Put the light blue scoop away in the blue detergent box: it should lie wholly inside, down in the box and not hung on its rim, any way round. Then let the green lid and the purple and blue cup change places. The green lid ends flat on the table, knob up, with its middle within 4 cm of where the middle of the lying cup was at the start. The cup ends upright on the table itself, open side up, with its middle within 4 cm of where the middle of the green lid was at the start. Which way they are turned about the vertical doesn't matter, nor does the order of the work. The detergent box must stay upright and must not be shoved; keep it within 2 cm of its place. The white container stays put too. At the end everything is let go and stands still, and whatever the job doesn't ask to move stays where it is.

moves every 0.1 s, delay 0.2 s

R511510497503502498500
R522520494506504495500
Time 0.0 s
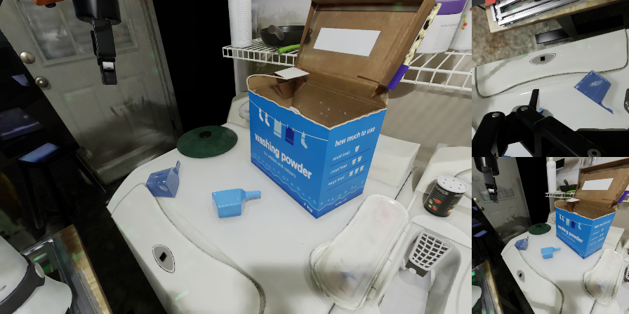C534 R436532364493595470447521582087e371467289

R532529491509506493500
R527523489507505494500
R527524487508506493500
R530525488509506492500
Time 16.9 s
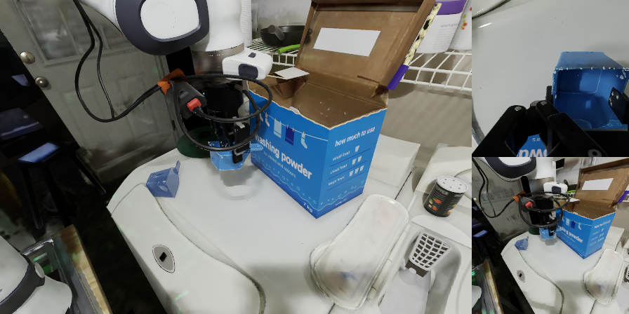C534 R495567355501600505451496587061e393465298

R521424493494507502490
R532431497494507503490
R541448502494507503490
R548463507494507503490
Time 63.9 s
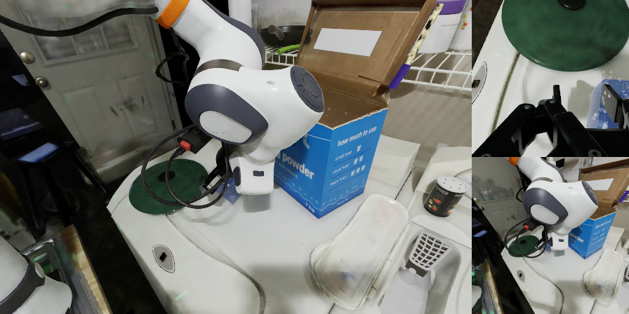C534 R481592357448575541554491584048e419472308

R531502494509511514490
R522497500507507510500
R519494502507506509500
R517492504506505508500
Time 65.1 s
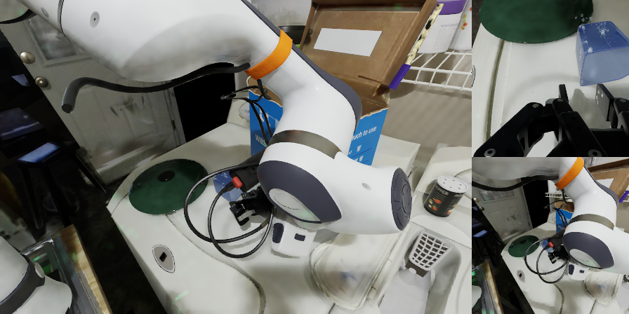C534 R496599349444558559573500569036e440485308

R506488506505501503500
R505487507505501502500
R504487507505501502500
R504487506505501502500
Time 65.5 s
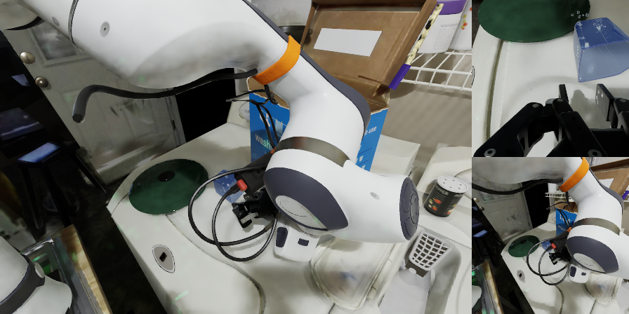C534 R498599348444556560574501568036e442486308

R503489504504501502500
R503494502
R501497501
hold
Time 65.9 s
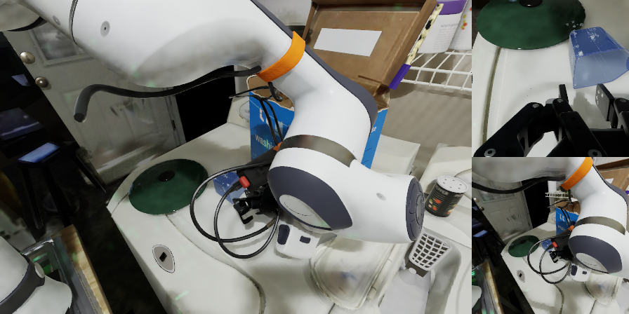C534 R498597349443553563574500567036e443487307

hold
hold
hold
hold
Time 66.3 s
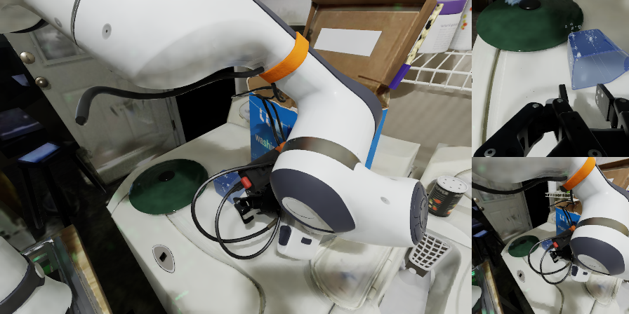C534 R499596349443552564574500567036e443487307

R493506510
R487513518499499499500
R488513516
R486517517
R486518516
R488515511
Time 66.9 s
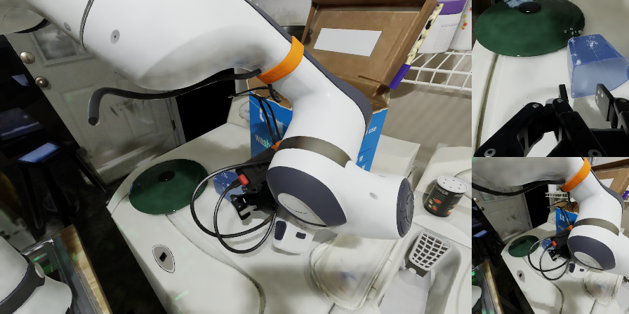C534 R496597353441551563573500568036e443487308

R488515510
R489514509
R489513508499501497500
R491511506499501497500
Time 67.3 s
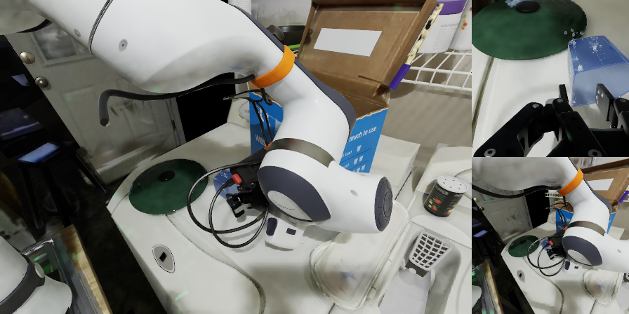C534 R493601357441551563573501568036e443487310

R492510505499501497500
R493510504499501497500
R493510505499500496500
R492511505499500496500
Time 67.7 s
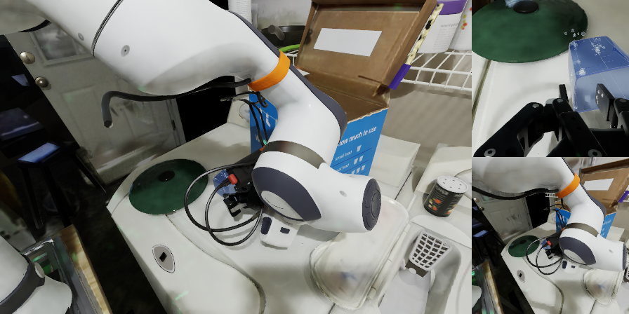C534 R491602359441551563573502568036e443488311

R491511506499500496500
R492510504499500496500
R494508502499500496500
R496507500499500496500
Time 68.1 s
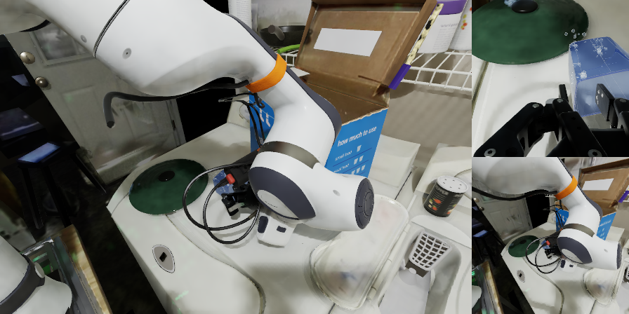C534 R490604361441551563573502568036e443488311

R497506499499501496464
R497506499499501496464
R497506499499501496466
R496504499500500497476
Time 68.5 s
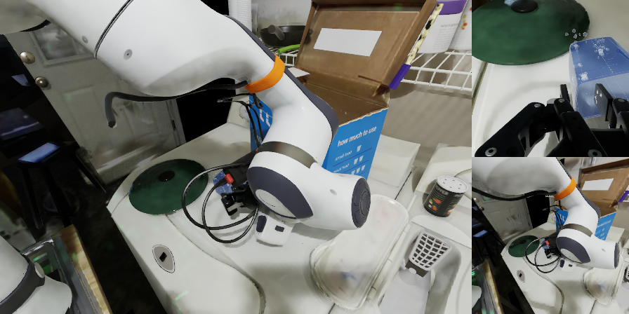C534 R489604361441551563573502568034e443488312

R496500500500500497487
R498498499
R498499499
R499499499
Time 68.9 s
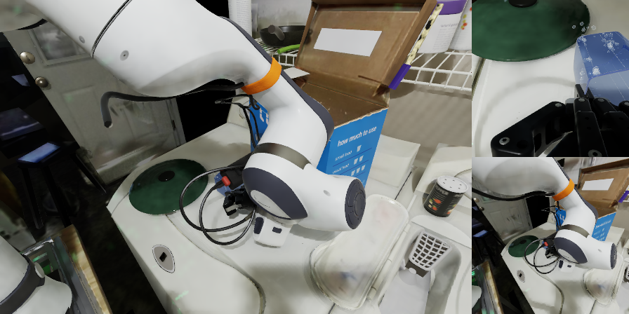C534 R489606362443553563574500567003e442487312

hold
hold
hold
hold
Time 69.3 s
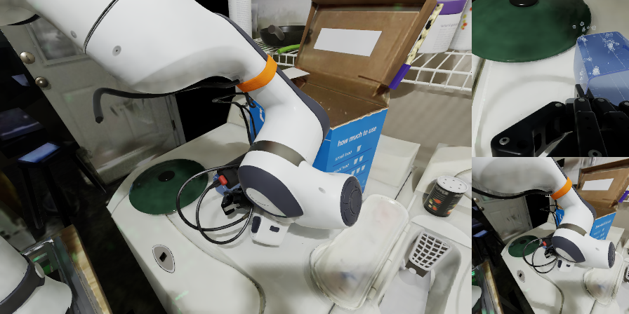C534 R488606362443553563574500567003e441486312

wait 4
R496485496501496496497
R492471491502493492497
R488460489502490488497
R483454488501488486497
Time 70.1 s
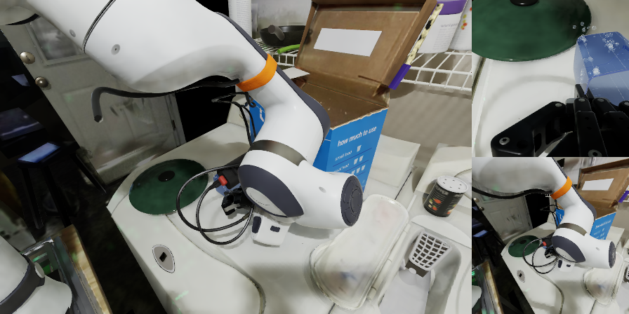C534 R489605361444554563573497568003e440485311

R480461495501486483497
R480471502501484481497
R481485510501483479497
R483495515501483478497
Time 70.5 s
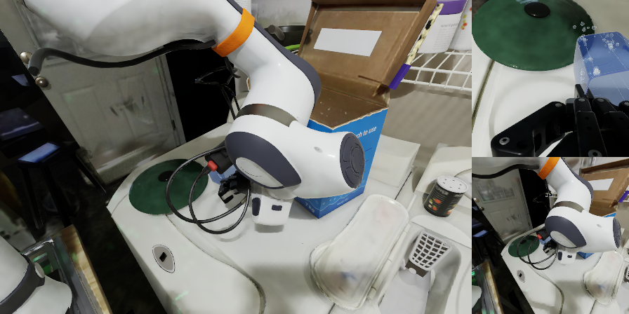C534 R487593360446560559564485575003e431478310

R485500518501482478497
R486501519501482477497
R488501518501482477497
R489500518501483477497
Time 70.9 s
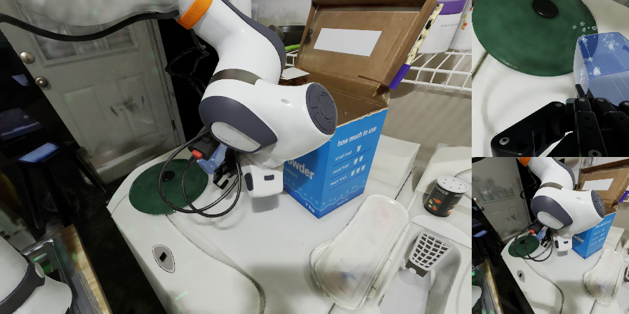C534 R484589365450568553549471582002e422473309

R489499517501483477497
R490498517501483477497
R490498517501482476497
R491498517501482476497
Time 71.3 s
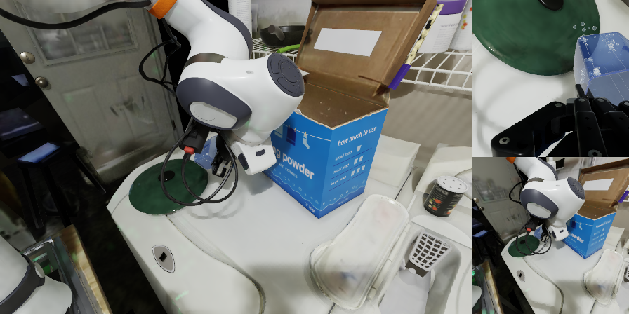C534 R481589373458577548527460588002e415470310

R491498518501482476497
R491498518501483476497
R492499520501483476497
R492499522501482476497
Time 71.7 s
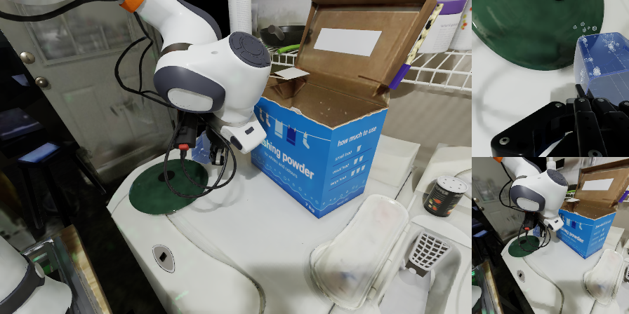C534 R479588382470584545499453588002e408468309

R494499528502482476497
R495499534502482477497
R497500540502484478497
R499501544502485479497
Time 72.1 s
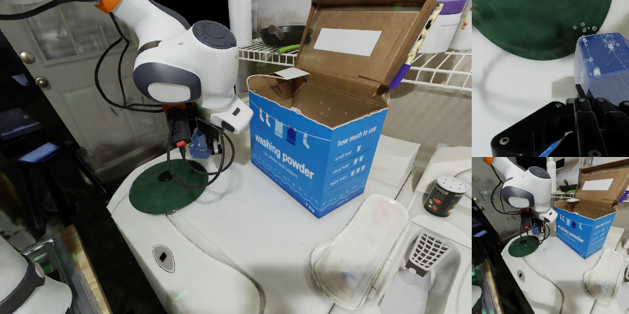C534 R477587390483589543473454584002e402466309

R500502538502488483497
R502504540502488485497
R505506542502489485497
R507506547502489485497
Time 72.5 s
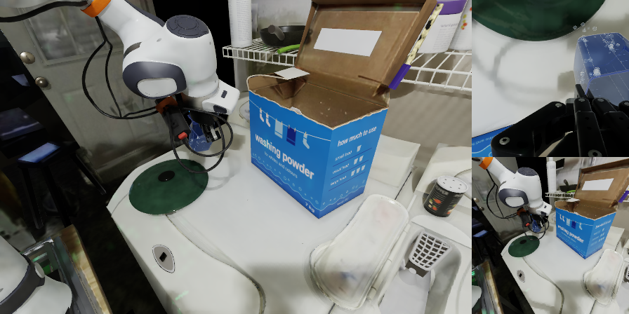C534 R475586401493590543455459579002e401466311

R507506553502489485497
R508506556502488486497
R509506557502488485497
R510506544501490489497
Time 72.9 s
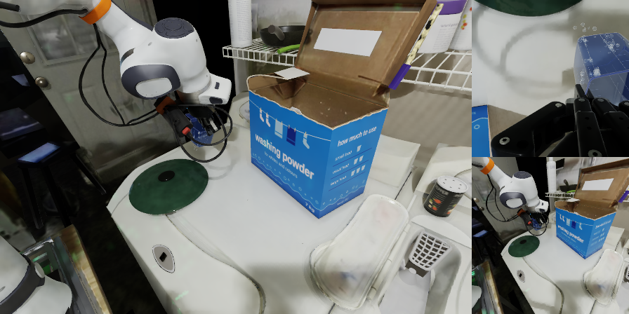C534 R475587414503589545440465572002e403467316

R510509542501491489497
R510511540501491489497
R509511537501492490497
R507517529501494493497
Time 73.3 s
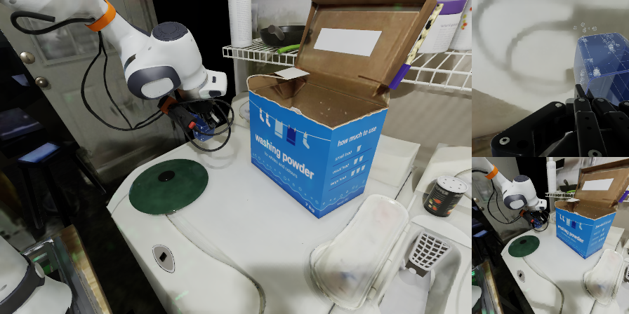C534 R475587425508588547431471566002e406470321

R507520520501496496497
R507521514501497497497
R507517511
R507514510
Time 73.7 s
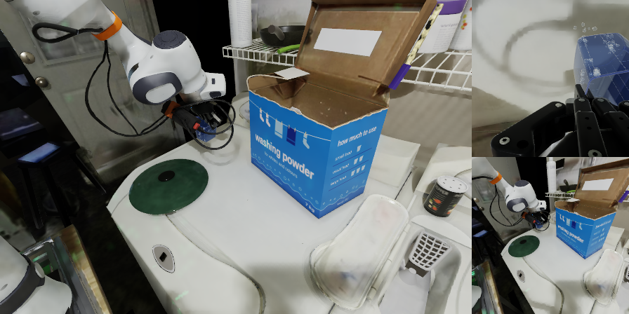C534 R475592431512587548425476562002e410472327

R507511510
R506510510
R506508510
R505509510
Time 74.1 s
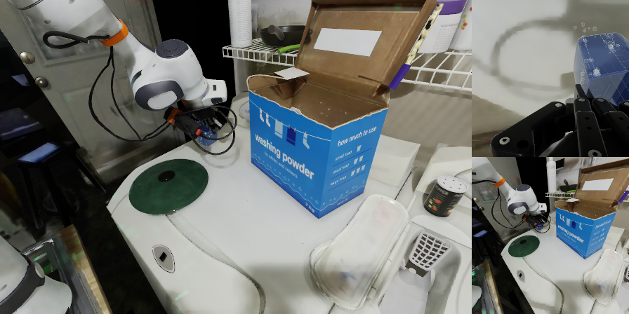C534 R476596431512587548425477562002e412474329

R505510510
R505509510
R505506510
R505503510
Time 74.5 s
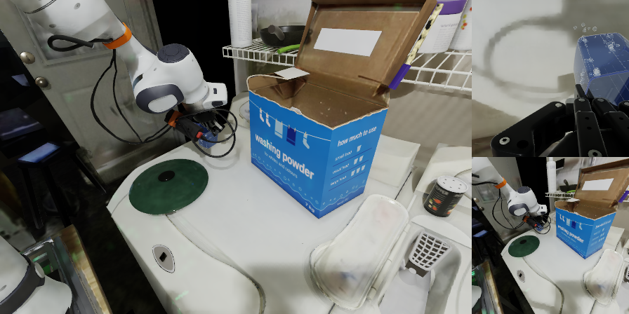C534 R476598432512587548425477562002e413475330

R505501510
R505501509
R505501509
R504502507
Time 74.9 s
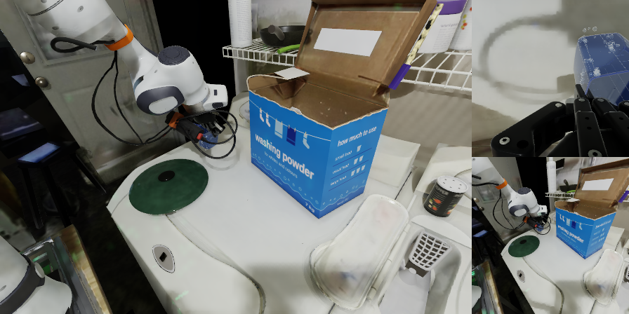C534 R476599432512587548425477561002e414475330

R503502505
R502501503
hold
hold
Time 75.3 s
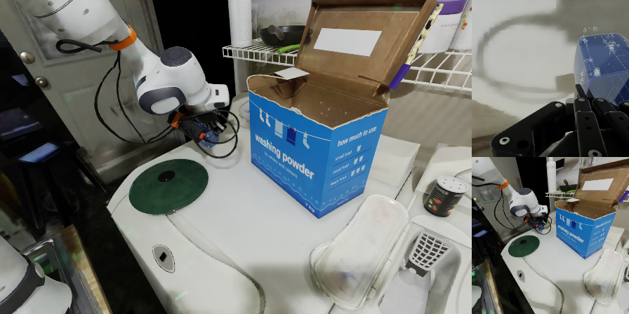C534 R477599434512586549424476561002e416476331

R499501499
R498501498
R498501498
R498501498
R498501498
R498501498
R498501498
R498501498
R498501498
R498501498
R499501498
R499501498499500500528
R499501498499500500528
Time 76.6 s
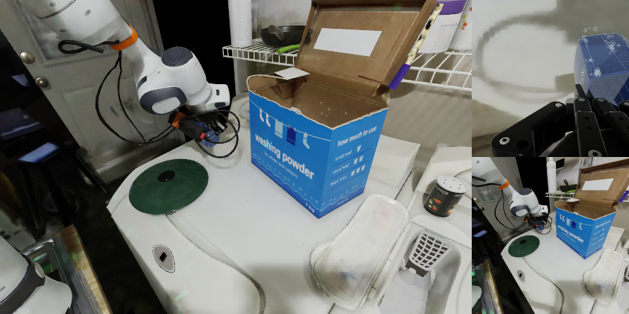C534 R478599434512586549424476561002e416477331

R499501499499500500527
R500498501500500500517
R502496502500500500507
R503496502
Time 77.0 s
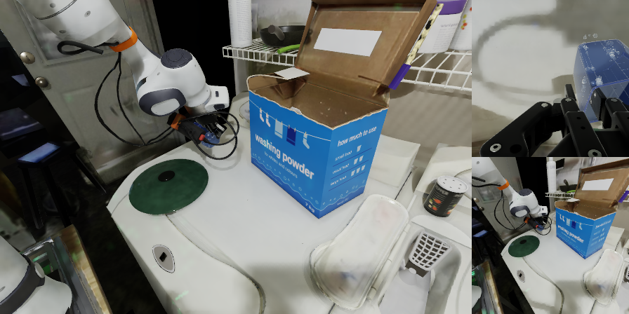C534 R477601433512587549424476561027e416477331

R503496502
R503496502
R502496502
R501497501
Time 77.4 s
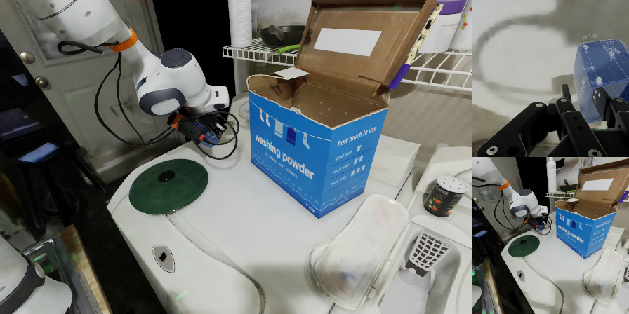C534 R477601433512587549424476561031e416477331

hold
hold
R497490495
R495480490
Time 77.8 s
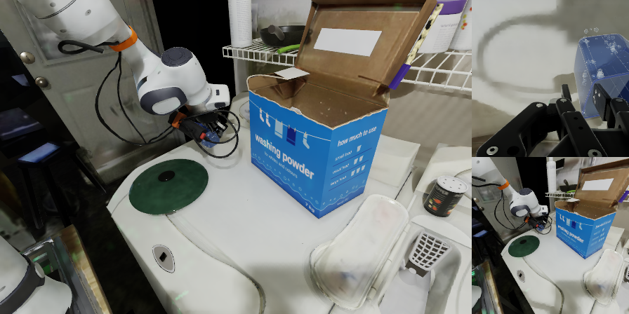C534 R478600434513586549424477561031e416477331

R494471486
R492466482
R490459478499500500518
R489453476499500500518
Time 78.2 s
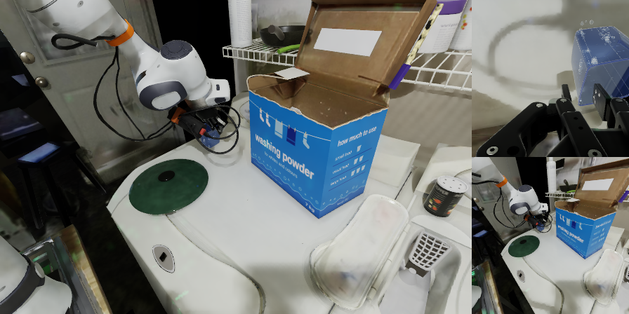C534 R478594433512586549424476561031e413474329

R488447475499500500537
R488443475499500500527
R489460479499500500519
R491479484499500500509
